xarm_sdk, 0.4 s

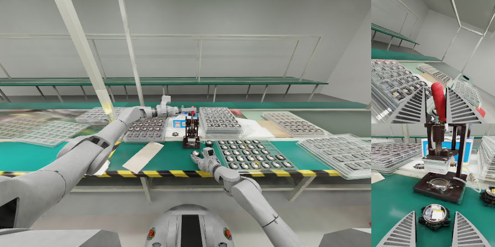R 438 -54 26, 85 31 -43, 35 -94 0, 67. L 579 -24 299, 37 -93 -8, -81 -37 45, 35. Base. Camera -121 25 597, 86 0 -50, 0 -100 0
right.set_servo_cartesian([438.5, -53.8, 25.9, 179.6, -64.8, 20.6])
right.set_gripper_position(474)
left.set_servo_cartesian([578.5, -23.9, 298.9, 100.7, -62.8, 12.3])
left.set_gripper_position(247)
base.move(0.0, 0.0, 0.0)

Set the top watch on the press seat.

right.set_servo_cartesian([439.4, -52.7, 27.5, 179.6, -64.9, 20.7])
right.set_gripper_position(320)
left.set_servo_cartesian([578.5, -23.9, 299.2, 100.6, -62.9, 12.4])
left.set_gripper_position(250)
base.move(-0.2, -0.2, 0.0)
